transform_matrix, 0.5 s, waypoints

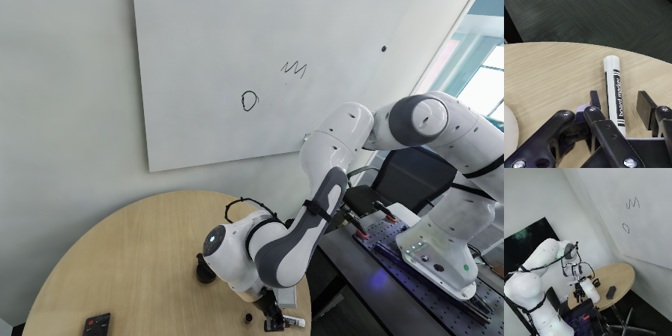R 477 -84 33, -54 41 -74, 60 80 0, 41. Camera 793 7 655, -52 -66 -55, -84 49 21
matrix: -0.586 0.605 -0.539 0.477 0.446 0.796 0.408 -0.084 0.676 -0.002 -0.737 0.033; gripper: 0.041

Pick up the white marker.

matrix: -0.609 0.598 -0.520 0.481 0.460 0.801 0.383 -0.086 0.646 -0.006 -0.763 0.022; gripper: 0.042
